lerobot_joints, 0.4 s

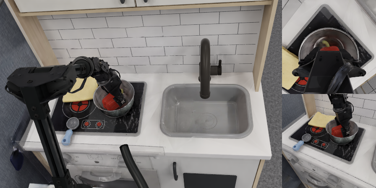R joints 4 20 22 -12 39 56, 346 -3 101, 16 -14 -98, -70 -72 -2, 45. Camera -195 -258 794, 61 20 -76, 15 -98 -15
{"j1.pos": 3.7, "j2.pos": 20.4, "j3.pos": 22.0, "j4.pos": -11.9, "j5.pos": 38.6, "j6.pos": 56.1, "grip.pos": 80}

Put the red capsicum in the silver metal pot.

{"j1.pos": 3.8, "j2.pos": 20.6, "j3.pos": 22.0, "j4.pos": -12.2, "j5.pos": 38.3, "j6.pos": 56.9, "grip.pos": 100}
